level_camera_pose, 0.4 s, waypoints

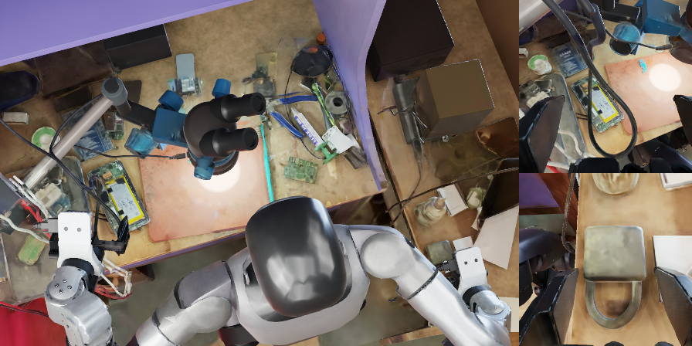R 366 1265 167, -21 74 64, 96 4 27, 57. L -261 1023 207, 9 59 80, 99 -1 -10, 81. Camera 1288, 0 96 27, 100 0 0
R591816292479574564596504527057 L435756302509559580599499490081

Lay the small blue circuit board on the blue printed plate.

R588808291478575562596503529058 L445758293520564574597499475062
